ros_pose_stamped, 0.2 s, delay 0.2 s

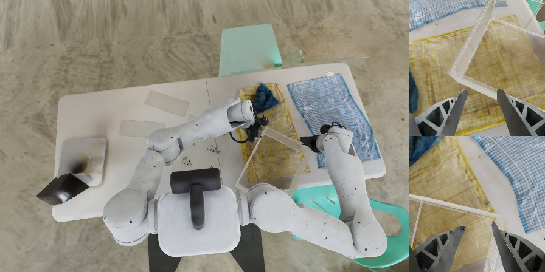R 267 -511 177, 29 -2 -96, -37 -93 -9, 41. L 347 -306 156, -8 -49 -87, -98 17 -1, 42. Camera -31 -19 1291, 32 -2 -95, -9 -100 -1
right_pose: {position: {x: 0.2674, y: -0.5109, z: 0.1774}, orientation: {x: -0.971, y: 0.192, z: -0.144, w: 0.018}}
right_gripper: {position: 0.0412}
left_pose: {position: {x: 0.3469, y: -0.3056, z: 0.1565}, orientation: {x: 0.621, y: -0.741, z: 0.167, w: 0.194}}
left_gripper: {position: 0.0425}

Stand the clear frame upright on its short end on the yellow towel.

right_pose: {position: {x: 0.2487, y: -0.5368, z: 0.1595}, orientation: {x: -0.961, y: 0.268, z: -0.067, w: -0.004}}
right_gripper: {position: 0.0408}
left_pose: {position: {x: 0.3457, y: -0.3056, z: 0.1512}, orientation: {x: 0.621, y: -0.741, z: 0.166, w: 0.194}}
left_gripper: {position: 0.0414}
